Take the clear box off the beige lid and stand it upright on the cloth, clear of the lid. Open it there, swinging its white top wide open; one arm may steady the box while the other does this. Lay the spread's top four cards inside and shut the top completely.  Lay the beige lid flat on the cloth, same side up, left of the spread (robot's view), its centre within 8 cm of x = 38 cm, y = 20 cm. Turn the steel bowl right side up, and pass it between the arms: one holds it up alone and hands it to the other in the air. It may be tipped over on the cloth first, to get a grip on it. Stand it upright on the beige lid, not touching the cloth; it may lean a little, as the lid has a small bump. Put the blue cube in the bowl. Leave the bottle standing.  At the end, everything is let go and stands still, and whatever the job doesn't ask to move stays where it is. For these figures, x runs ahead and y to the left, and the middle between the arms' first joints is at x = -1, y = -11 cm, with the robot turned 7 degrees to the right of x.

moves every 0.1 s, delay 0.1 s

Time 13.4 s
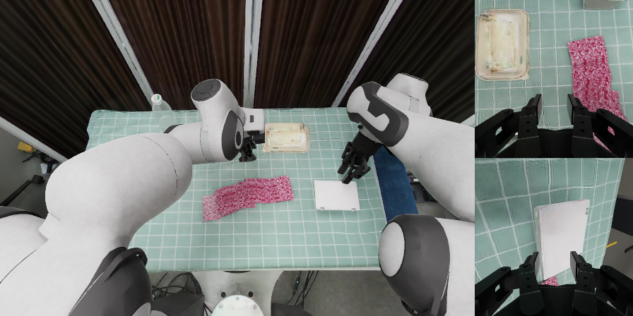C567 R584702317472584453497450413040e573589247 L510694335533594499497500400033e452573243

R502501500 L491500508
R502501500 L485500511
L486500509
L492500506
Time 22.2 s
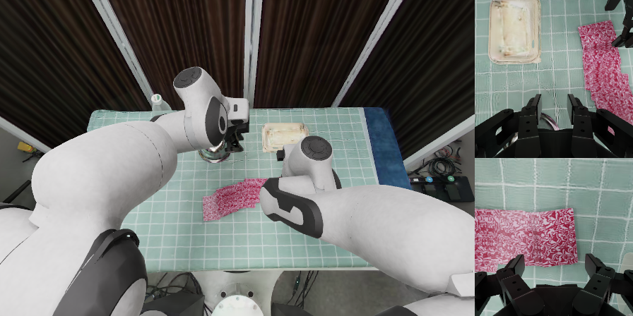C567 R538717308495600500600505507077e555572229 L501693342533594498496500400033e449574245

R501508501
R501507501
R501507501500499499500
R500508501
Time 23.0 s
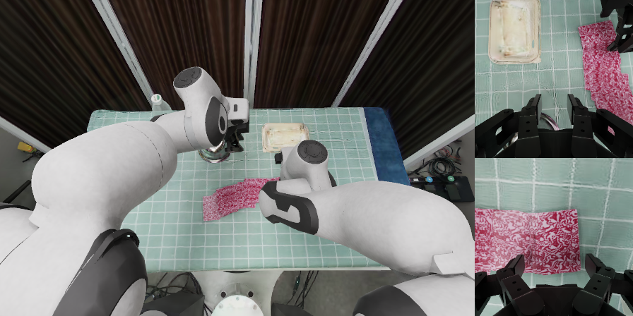C567 R538722309496600500600504508077e555575233 L501693342533594498496500400033e449574245

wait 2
R500502500
R499505501
R499506501
R500507502
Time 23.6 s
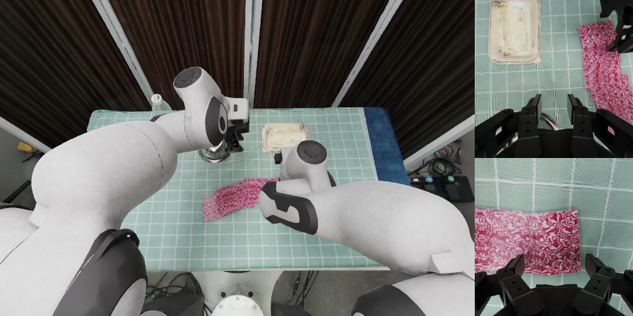C567 R538723309496600500600504508077e555575233 L501693342533594498496500400033e449574245

R500507502
R500506501
R500505501
R500503501
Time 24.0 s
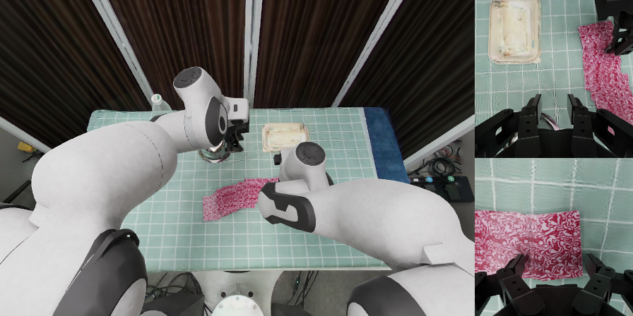C567 R538725309496600500600504508077e555576235 L501693342533594498496500400033e449574245

R500504501
R500505500
R500504501
R500503501
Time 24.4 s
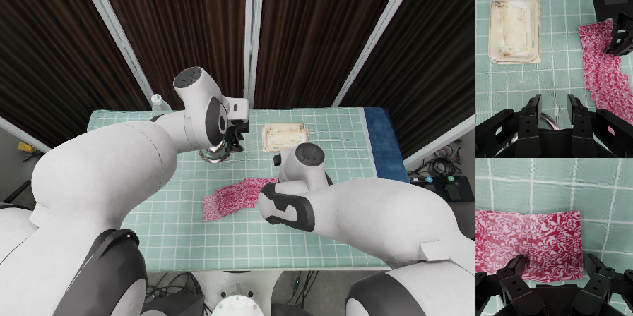C567 R538726309496600500600504508077e555577236 L501693342533594498496500400033e449574245

R500504501
R500505501
R500500500
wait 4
R500500500
R499499500
R499498500500500500493
R499497500500500500493
R499497500500500500488
R499499499500500500493
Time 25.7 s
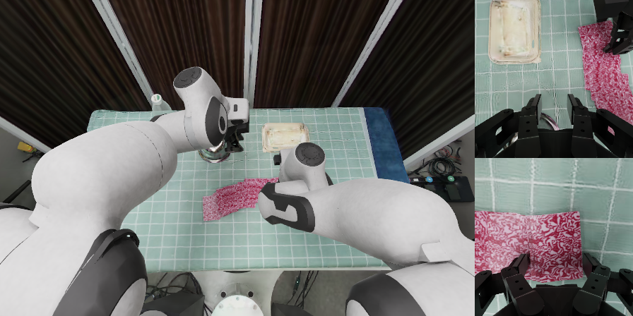C567 R538726309496600500600504509069e555577236 L501693342533594498496500400033e449574245

R500499499500500500495
R499501499
R500500500500500500477
R500500500500500500477
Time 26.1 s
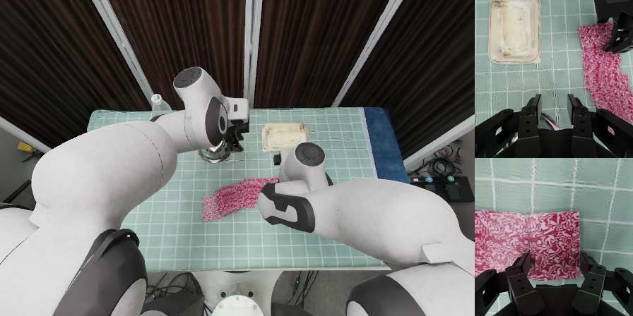C567 R538725309496600500600504509061e555577235 L501693342533594498496500400033e449574245

R499501500499500500480
R499503499499500500487
R499503499499500500487
R499503499500500500487
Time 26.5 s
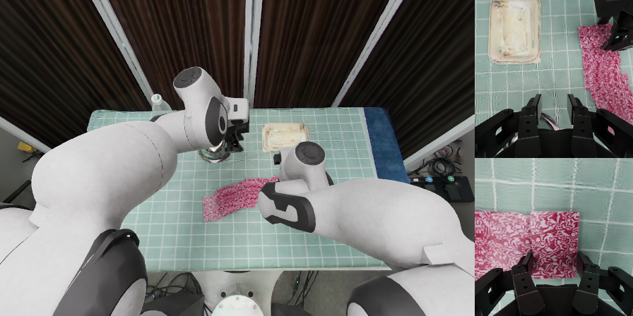C567 R538725309496600500600504509053e555576235 L501693342533594498496500400033e449574245

R499503499
R499503499
R499503499
R499503499
R500493498
R500483498
R501479496496508502490
R501483495493515505490
R502490495492516506490
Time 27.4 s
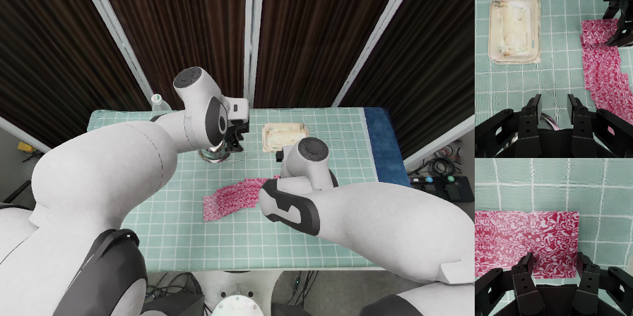C567 R538719308495600497600505501053e555573231 L501693342533594498496500400033e449574245

R502490495493516506490
R501488494492517505490
R500487494492517506490
R501488495492517506490
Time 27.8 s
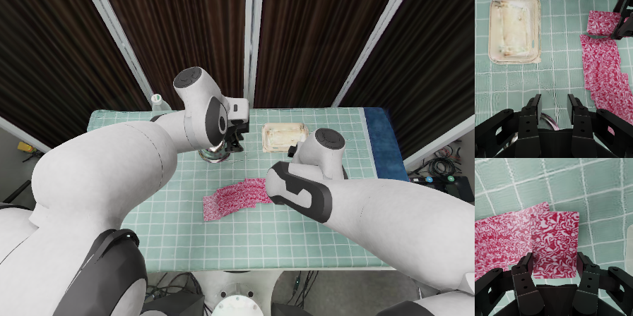C567 R540715306486598489596511475053e558572229 L501693342533594498496500400033e449574245

R501488495493517506490
R502487495493516505490
R501488495492516505490
R503489495492517506490
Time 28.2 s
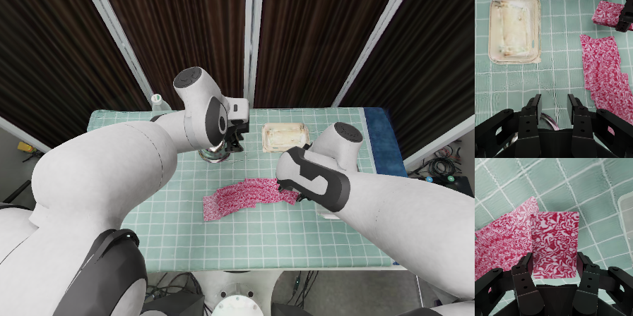C567 R541710304475595483586514450053e560571227 L501693342533594498496500400033e449574245

R504490497493517506490
R505490497493517506490
R504490497492516505490
R509488497493516506490
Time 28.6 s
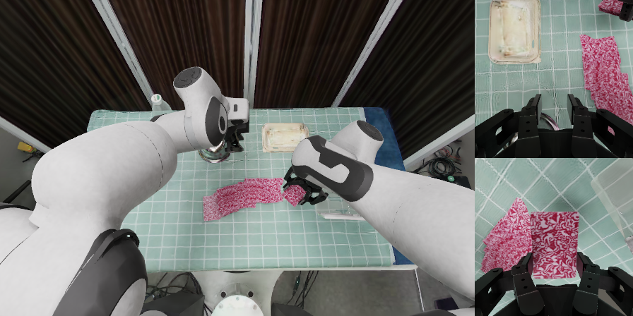C567 R543707302465592481571513431053e562570226 L501693342533594498496500400033e449574245

R514486497493517506490
R519486497493517506490
R520488498492516505490
R521491500493516505490
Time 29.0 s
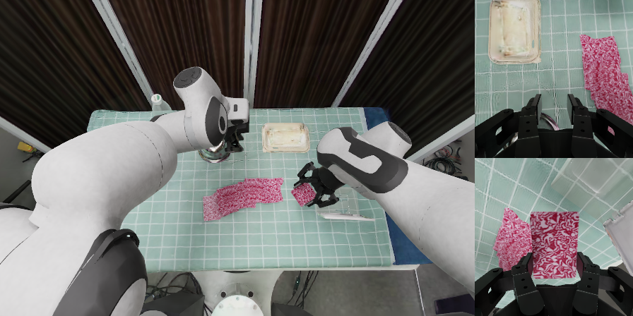C567 R550701301452586481548508413053e565569224 L501693342533594498496500400033e449574245

R523491501493517506490
R524493501493517506490
R524494502493516506490
R526498502493515505490
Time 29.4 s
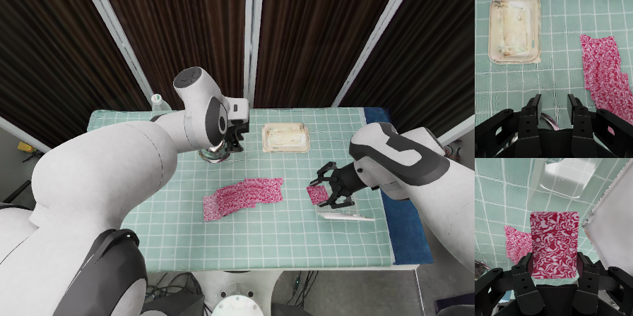C567 R560698301442580486524500403053e570569223 L501693342533594498496500400033e449574245

R526501501494513505490
R524502500496510504490
R511500501498505502490
R507500502498504501490
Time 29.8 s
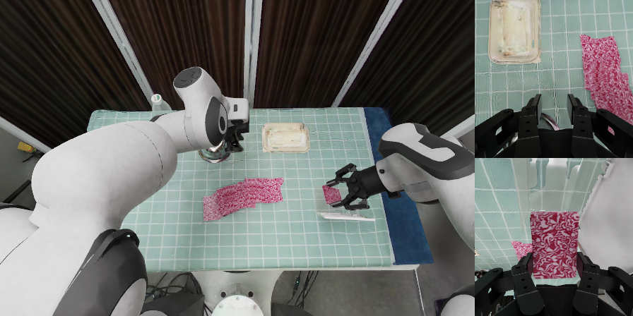C567 R571699300436576490507493400053e574571225 L501693342533594498496500400033e449574245

R508501502498505502490
R513502501499506502490
R512502500499505502490
R506501501499503502490
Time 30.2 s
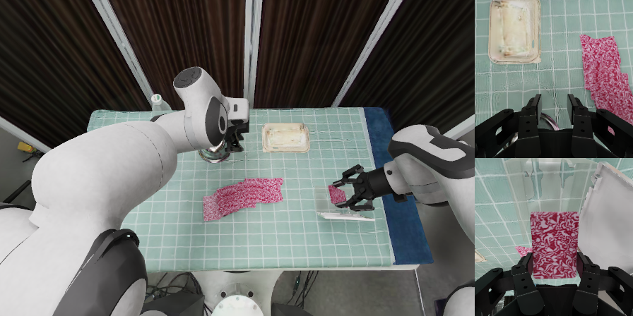C567 R575699300434575493500491400053e576572226 L501693342533594498496500400033e449574245

R504501502499503502490
R507501502499503502490
R507501501499503501490
R506500501499502501490
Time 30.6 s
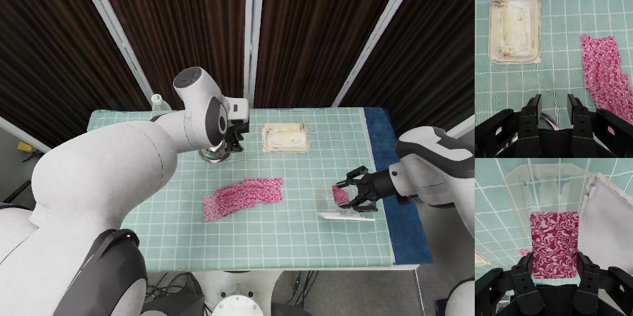C567 R578700300433574494496489401053e577573226 L501693342533594498496500400033e449574245

R502500501
hold
hold
hold
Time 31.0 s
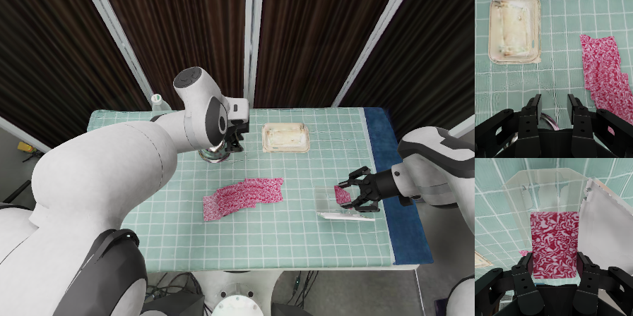C567 R579700300432573494495488401053e578573227 L501693342533594498496500400033e449574245

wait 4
R503511505
R504519507
R505523508
R503512505
R503506505
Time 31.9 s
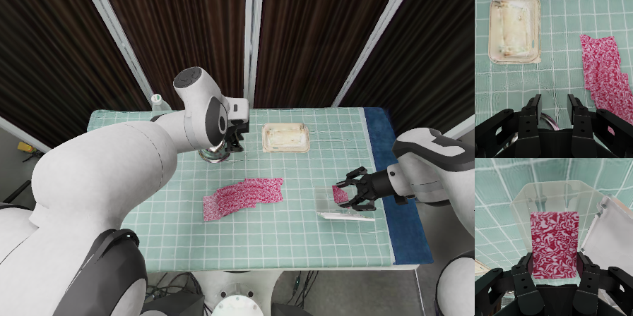C567 R580706302432573494495487401053e580577232 L501693342533594498496500400033e449574245

R503507504
R502511503
R502509503
R502506503
